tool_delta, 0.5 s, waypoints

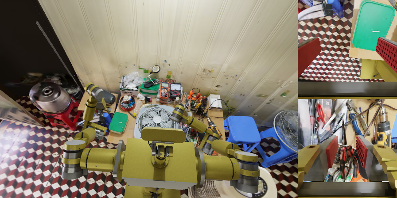R 354 1220 575, 41 90 12, 91 -42 -2, 31. L -354 1125 611, 1 100 4, 100 0 -6, 83. Camera 1352, 0 83 55, 100 0 0

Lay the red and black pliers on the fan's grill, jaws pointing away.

R498489572502501499501 L500500500500500500500
